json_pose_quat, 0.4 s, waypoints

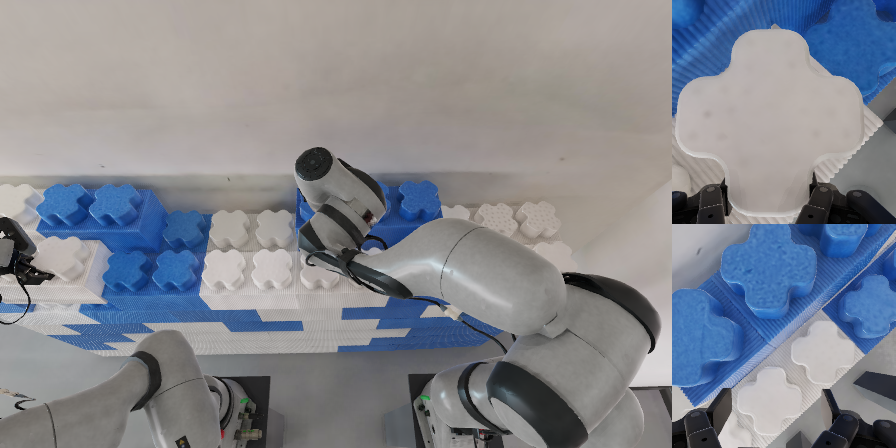R 412 -17 1184, 23 -18 -96, -67 -74 -2, 78. L 353 822 1030, 21 -14 -97, -70 -71 -5, 57. Camera -80 21 2019, 50 -3 -86, -2 -100 2
{"right": {"position": [0.412, -0.017, 1.184], "rotation": [0.042, 0.924, -0.355, 0.139], "gripper": 0.078}, "left": {"position": [0.353, 0.822, 1.030], "rotation": [0.026, 0.917, -0.377, 0.125], "gripper": 0.057}}

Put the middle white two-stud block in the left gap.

{"right": {"position": [0.489, 0.083, 1.144], "rotation": [0.073, 0.909, -0.371, 0.177]}, "left": {"position": [0.356, 0.835, 1.016], "rotation": [0.056, 0.913, -0.377, 0.145], "gripper": 0.016}}
